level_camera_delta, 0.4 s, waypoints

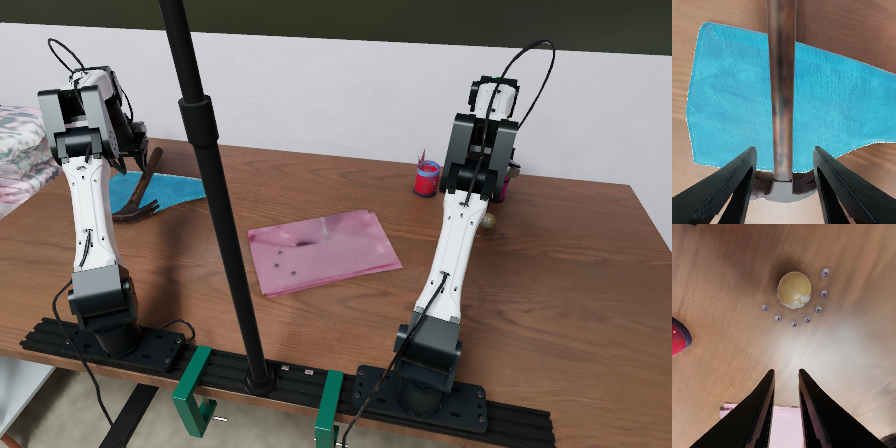R 307 556 788, -1 100 0, 34 0 -94, 22. L -520 569 933, 0 99 15, 100 -1 6, 49. Camera 655, 0 63 78, 100 0 0

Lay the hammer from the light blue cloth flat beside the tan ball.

R500500500500500500501 L497527505500499500499
